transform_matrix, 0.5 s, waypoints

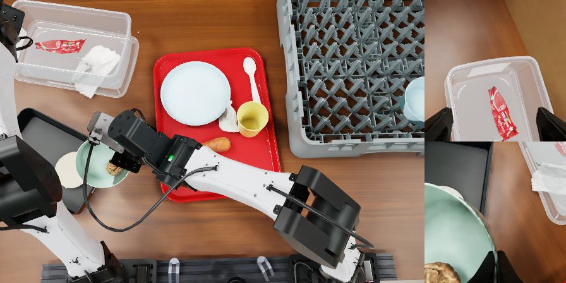R 288 231 142, 40 65 -65, 90 -42 13, 4. L 511 472 225, 53 47 -70, 84 -40 37, 66. Camera 43 32 891, 30 -2 -95, -3 -100 1
right matrix: 0.190 0.896 0.400 0.288 0.635 -0.423 0.646 0.231 0.748 0.132 -0.650 0.142; gripper: 0.004
left matrix: 0.101 0.839 0.535 0.511 0.786 -0.397 0.474 0.472 0.610 0.372 -0.700 0.225; gripper: 0.066

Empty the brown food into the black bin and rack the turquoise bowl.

right matrix: -0.054 0.896 0.441 0.297 0.633 -0.311 0.709 0.297 0.773 0.317 -0.550 0.169; gripper: 0.000
left matrix: 0.293 0.795 0.531 0.449 0.688 -0.561 0.460 0.491 0.664 0.231 -0.712 0.259
